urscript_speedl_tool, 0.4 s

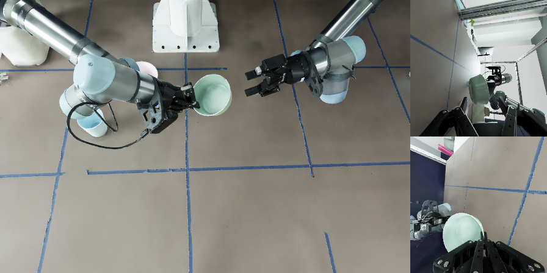R 3 648 394, 68 70 21, -67 71 -21, 3. L 144 595 430, -94 17 -29, -17 -98 -5, 78. Camera 804, 4 91 42, 100 -5 0

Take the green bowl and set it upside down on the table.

speedl(in_tool([-0.001, 0.003, 0.002, -0.01, 0.00, 0.00]), a=5) # right
rq_move(255) # right
speedl(in_tool([-0.002, 0.000, 0.093, 0.00, 0.00, 0.00]), a=5) # left
rq_move(29) # left
